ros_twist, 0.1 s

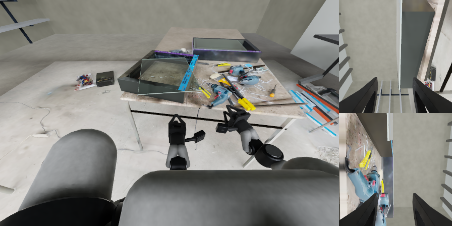R 478 -221 123, 96 27 0, 0 0 100, 40. L 417 29 123, 100 0 -1, -1 -1 -100, 40. Base. Camera 63 61 525, 70 -1 -71, -1 -100 0

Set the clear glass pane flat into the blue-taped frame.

right_twist: {linear: {x: 0.000, y: 0.000, z: 0.000}, angular: {x: 0.00, y: 0.00, z: 0.00}}
right_gripper: {position: 0.040}
left_twist: {linear: {x: 0.000, y: 0.000, z: 0.000}, angular: {x: 0.00, y: 0.00, z: 0.00}}
left_gripper: {position: 0.040}
cmd_vel: {linear: {x: 0.032, y: 0.036}, angular: {z: 0.02}}
